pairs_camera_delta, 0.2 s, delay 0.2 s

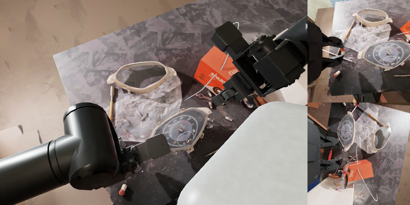R 201 -17 649, -8 22 97, 80 -57 19, 34. L -97 151 681, -3 8 100, 35 93 -7, 30. Camera 772, 0 -32 -95

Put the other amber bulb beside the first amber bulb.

R: position x=+0 y=+0 z=+0 grip=+1 | L: position x=+30 y=+90 z=+7 rotation rx=-7.8 ry=-5.6 rz=-3.3 grip=-30
